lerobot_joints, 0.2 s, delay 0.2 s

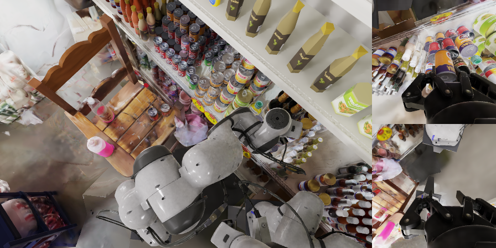R joints 60 -72 31 -158 32 92 -32, -69 -22 456, -2 9 -100, -98 -21 0, 72. L joints -45 9 -10 -122 -5 154 9, 381 -258 361, 18 -35 -92, 87 50 -2, 56. Camera 72 133 1335, 30 2 -95, 8 -100 0
{"right_j1.pos": 59.8, "right_j2.pos": -72.4, "right_j3.pos": 31.0, "right_j4.pos": -157.7, "right_j5.pos": 31.9, "right_j6.pos": 92.5, "right_j7.pos": -32.0, "right_grip.pos": 81, "left_j1.pos": -44.7, "left_j2.pos": 9.5, "left_j3.pos": -9.6, "left_j4.pos": -122.2, "left_j5.pos": -5.1, "left_j6.pos": 154.3, "left_j7.pos": 9.1, "left_grip.pos": 63}

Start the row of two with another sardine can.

{"right_j1.pos": 59.8, "right_j2.pos": -72.4, "right_j3.pos": 31.0, "right_j4.pos": -157.7, "right_j5.pos": 31.9, "right_j6.pos": 92.5, "right_j7.pos": -32.0, "right_grip.pos": 80, "left_j1.pos": -44.6, "left_j2.pos": 10.6, "left_j3.pos": -9.6, "left_j4.pos": -120.7, "left_j5.pos": -5.2, "left_j6.pos": 154.2, "left_j7.pos": 9.0, "left_grip.pos": 18}
